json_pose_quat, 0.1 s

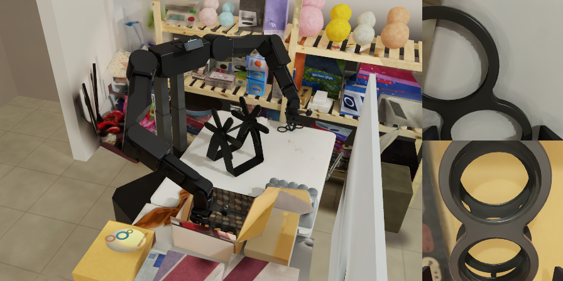R 629 -263 39, 0 1 -100, 50 -86 0, 77. L 326 572 13, 2 0 -100, 76 -65 1, 63. Base. Camera 1570 -961 1233, -65 51 -56, 62 79 0
{"right": {"position": [0.629, -0.263, 0.039], "rotation": [0.003, -0.965, -0.261, -0.001], "gripper": 0.077}, "left": {"position": [0.326, 0.572, 0.013], "rotation": [0.005, 0.909, 0.418, 0.007], "gripper": 0.063}, "base": [0.000, 0.000, 0.000]}

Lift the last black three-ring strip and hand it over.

{"right": {"position": [0.630, -0.263, 0.039], "rotation": [0.002, -0.965, -0.261, -0.001], "gripper": 0.078}, "left": {"gripper": 0.040}}
